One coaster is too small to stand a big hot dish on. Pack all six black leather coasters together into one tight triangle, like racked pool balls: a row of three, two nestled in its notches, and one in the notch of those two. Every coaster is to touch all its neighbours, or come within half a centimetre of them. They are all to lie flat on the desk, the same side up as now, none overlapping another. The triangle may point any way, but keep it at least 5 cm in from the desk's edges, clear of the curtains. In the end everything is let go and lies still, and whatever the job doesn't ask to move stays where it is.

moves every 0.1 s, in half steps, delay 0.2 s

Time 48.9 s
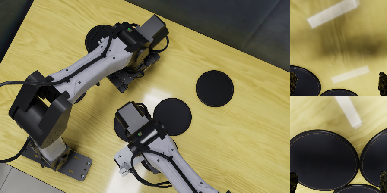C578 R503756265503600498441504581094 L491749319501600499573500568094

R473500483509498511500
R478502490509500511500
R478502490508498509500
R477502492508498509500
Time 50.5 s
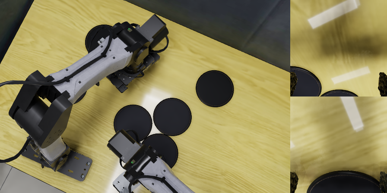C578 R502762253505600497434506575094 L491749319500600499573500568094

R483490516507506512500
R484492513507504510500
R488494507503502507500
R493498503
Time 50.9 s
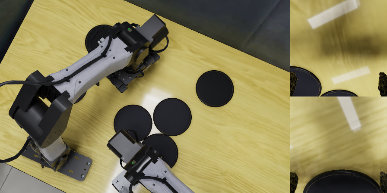C578 R500762254502600500434502575094 L491749319500600499573500568094

R496498502
hold
hold
hold
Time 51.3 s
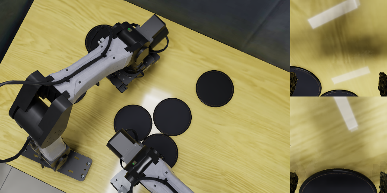C578 R500762255501600501435500576094 L491749319500600499573500568094

hold
hold
R501504502
R502510504
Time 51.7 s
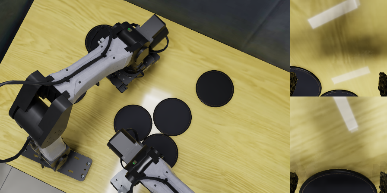C578 R499762255500600500435500576094 L491749319500600499573500568094

R502512504
R503514503
R506516498
R507516495
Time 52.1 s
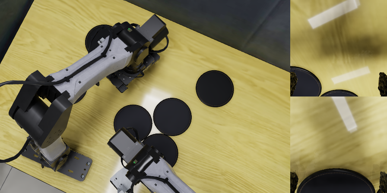C578 R499762256499600501436498577094 L491749319500600499573500568094

R505514496
R505512496
R505512496
R505512496
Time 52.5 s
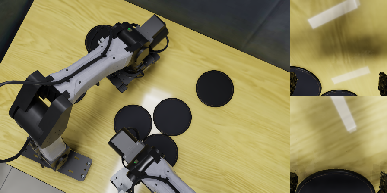C578 R499762256498600501436498577094 L491749319501600499573500568094

R505512496
R505510496
R503506497
hold
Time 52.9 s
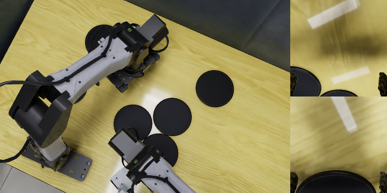C578 R500763256499600500435499576094 L491749319501600499573500568094

hold
hold
R508500508500506500500 L519504490500502500500
R514500513500510500500 L540508481500506500500
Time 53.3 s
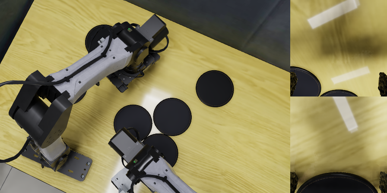C578 R500764256500600500436500577094 L491750319501600499573500568094

R519500518502514499500 L564514471
R520500517502514499500 L581516461
R517500514500510500500 L572514465
R525498522500516500500 L566526467
R535498531501520497500 L563536469500492500500
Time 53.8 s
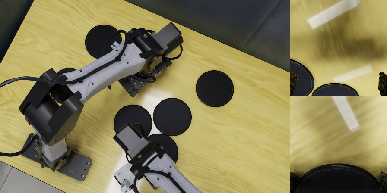C578 R503764258499600499441500581094 L503752315500600499576500565094

R530498524503516497500 L546532476500494500500
R537498526503518497500 L532532484501492497500
R546498532503524497500 L522530491501490497500
R565498540503532497500 L516534491501492497500
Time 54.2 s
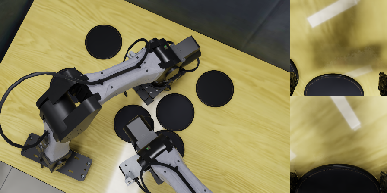C578 R507764262498600499450500586094 L510757312501600499575500566094

R569498540502534495500 L507540486
R569498534502532495500 L501536482
R570498531502532495500 L496532480
R570498527502530495500 L491526480496500506500
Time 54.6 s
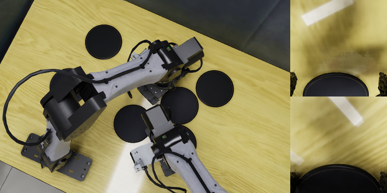C578 R516764268498600500466500594094 L512760313503600501573497569094

R565498520500526496500 L489524479496500506500
R552498515500520496500 L488520477496502506500
R543498510500516496500 L488520477496502506500
R538498508500514496500 L488518477496502506500
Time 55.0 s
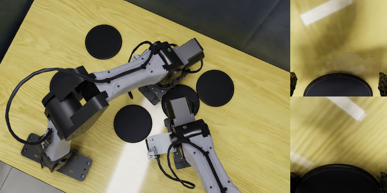C578 R526764271498600500482500598094 L513761313504600501572496569094

R535498507499512494500 L488518477496502506500
R533498506499510494500 L490514481496500506500
R528498503501510493500 L493506490
R528498503501510493500 L497502497
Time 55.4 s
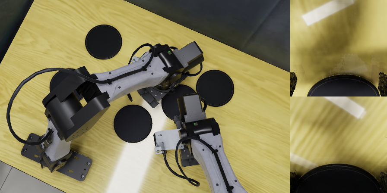C578 R530764272497600500489500599095 L511763311502600500573499568094

R529498503501510493500 L495502498
R534498503501512491500 L495502498
R529498503501510491500 L495502498
R522498501501506491500
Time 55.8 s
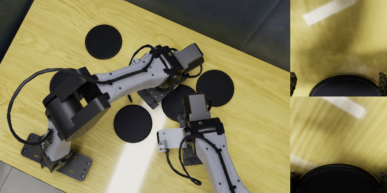C578 R532764273496600500493500600095 L511763311502600500573499569094

R518498501501504491500
R518498501501504491500
R518498501501504491500
R515498500499504494500
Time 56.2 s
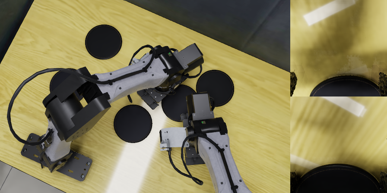C578 R533764273497600500493500600095 L511763311502600500573499569094

R513498501499502494500
R511498500
R506498499
hold
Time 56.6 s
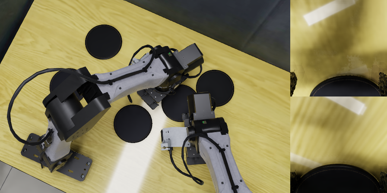C578 R535764273500600500494500600095 L511763311502600500573499569094

hold
R489498496500498500500 L499472509503500497500
R479498496500494500500 L500444520507500491500
R476498495 L502432521508500488500
R476498495 L476432515507504491500
R476498495 L452436505507508491500
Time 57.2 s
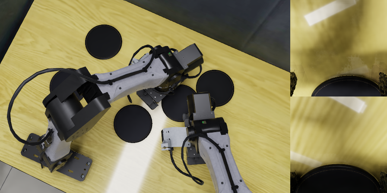C578 R534764273502600501492499600094 L510762311501600499572500569094

R472496495498500505500 L433446496504512494500
R470476502501500508500 L418464485504516498500
R474456511506500508500 L419474483503520497500
R478442520511502511500 L422478481505520496500
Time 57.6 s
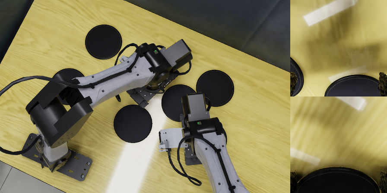C578 R533764273504600501491500600094 L501757310502600500573499568094

R505436517511516511500 L434488478504524494500
R534438509508528509500 L445498473506528493500
R539452501503530507500 L463502479506526493500
R550464496501536508500 L481506486507526491500
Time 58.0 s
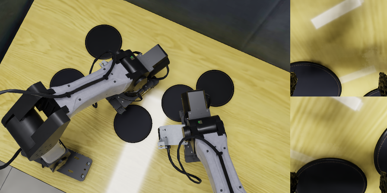C578 R535757276503600505496496600094 L486759303498600497579504562094

R556472493501538508500 L499508492508526488500
R546476496503534507500 L506504498510520487500
R543486488503534507500 L514500503510518487500
R538496482501532508500 L523494508511514485500
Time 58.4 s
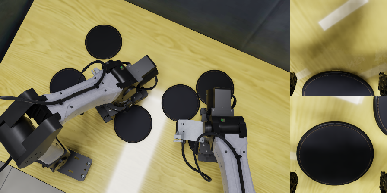C578 R547754274504600502517498599094 L480763298495600494584508554094

R537504475501532506500 L525492509511514485500
R532512473499530507500 L525492507512512486500
R520516476499524509500 L525488509512510486500
R516514487503522507500 L526488511510510487500
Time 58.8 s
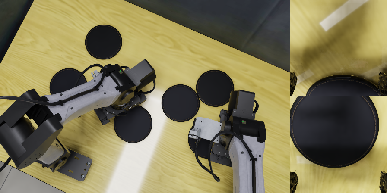C578 R555755271504600499532500595094 L480765297495600495586507551094

R512514493505518507500 L523486512510508487500
R503512501507514506500 L523486512510508487500
R496514506507508506500 L520486511510508487500
R491516510507506506500 L520486511508508488500
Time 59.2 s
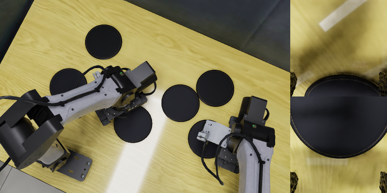C578 R559757267503600497540502591094 L481765297496600495586506550094

R491520508507506506500 L520486511508508488500
R491520508507506506500 L520486511508508488500
R489520509507504506500 L519486509509506490500
R486518513507500506500 L514490507505504491500
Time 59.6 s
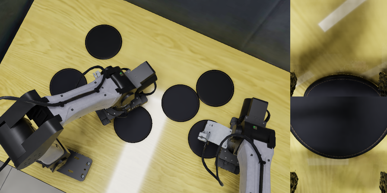C578 R559759267503600497541502591094 L481765297498600497587504549094

R486514513507500506500 L508496503
R486510513507502506500
R488508512507502506500
R487508510505502507500
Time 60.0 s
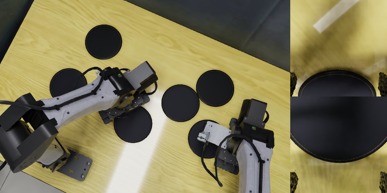C578 R559760267503600498541501591094 L483763298501600499588499547094

R487508510505502507500
R486508508505502507500
R488504507505502507500
R490502507504502505500
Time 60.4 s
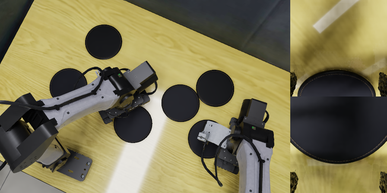C578 R559761268503600498542500591094 L483763298501600500588499547094

R492500506
R494500502
hold
hold
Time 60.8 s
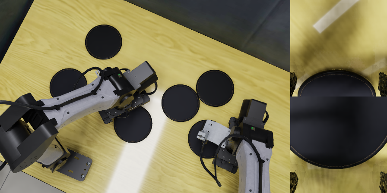C578 R558761269500600500543500590094 L483763298501600500588499547094

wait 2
R500504500500498500500 L499506498
R498510501 L501510497
R498512501500496500500 L501512497
R498512501 L504512500
R499510503 L503510501
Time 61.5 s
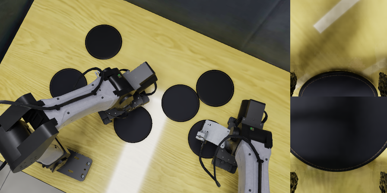C578 R557762269500600500542500591094 L483764298501600499588499547094

R501508502 L503510501
R501506502 L502508499
R500506500 L502508499
R499506498 L500508500
